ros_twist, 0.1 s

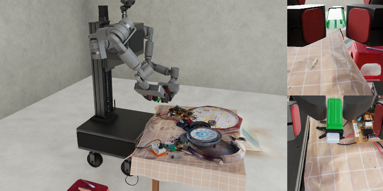R 390 -118 182, 1 82 -57, 100 -1 1, 106. L 388 -94 165, 2 -100 -9, -100 -2 -6, 3. Base. Camera 951 -1815 861, -35 87 -34, 93 37 0

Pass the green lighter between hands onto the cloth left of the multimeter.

right_twist: {linear: {x: -0.019, y: -0.046, z: 0.025}, angular: {x: 0.02, y: 0.04, z: 0.01}}
right_gripper: {position: 0.106}
left_twist: {linear: {x: 0.025, y: 0.072, z: 0.045}, angular: {x: -0.09, y: 0.03, z: 0.05}}
left_gripper: {position: 0.000}
cmd_vel: {linear: {x: 0.000, y: 0.000}, angular: {z: 0.00}}
